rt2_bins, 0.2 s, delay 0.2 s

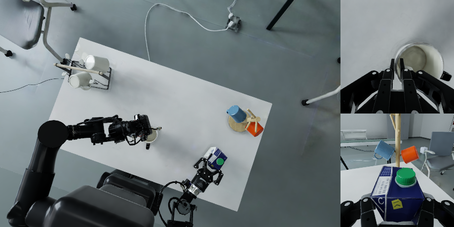R 327 -363 134, 93 -33 -18, -34 -94 0, 64. L 363 6 65, 15 -25 -96, -82 -58 3, 13. Camera 397 -110 1208, 6 2 -100, 32 -95 0

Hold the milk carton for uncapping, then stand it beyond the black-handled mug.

0 128 128 128 128 128 128 86 128 128 128 128 128 128 149
